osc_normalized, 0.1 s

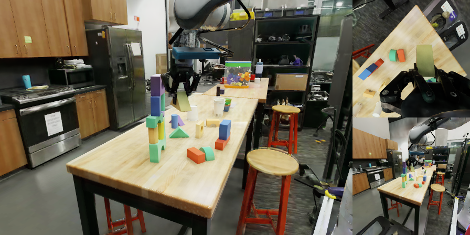R 519 34 265, 4 0 -100, 49 87 2, 37. Camera 88 580 424, 61 -74 -30, -77 -63 -1

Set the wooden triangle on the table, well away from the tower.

[-0.031, 0.010, -0.074, -0.001, 0.003, 0.049, 1.00]
